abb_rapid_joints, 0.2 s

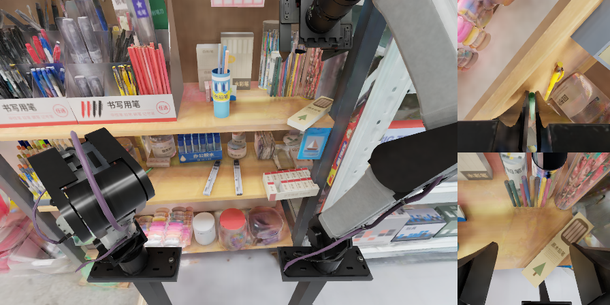R joints 20 76 117 -76 16 11, 275 -173 420, 84 1 -55, 1 -100 0, 87. L joints 47 60 8 0 7 -98, 205 367 15, 52 37 -77, 42 67 61, 7. Camera -252 -4 561, 78 1 -63, 0 -100 -1
T_ROB_R: MoveAbsJ [19.5,76.0,117.1,-75.8,16.1,10.8], vmax, fine, tool0;
T_ROB_R: g_MoveTo 87.0;
T_ROB_L: MoveAbsJ [47.1,60.0,8.4,0.2,7.4,-98.5], vmax, fine, tool0;
T_ROB_L: g_MoveTo 6.8;

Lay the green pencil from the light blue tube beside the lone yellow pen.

T_ROB_L: MoveAbsJ [47.1,60.0,8.4,0.3,7.5,-98.6], vmax, fine, tool0;
T_ROB_L: g_MoveTo 0.6;
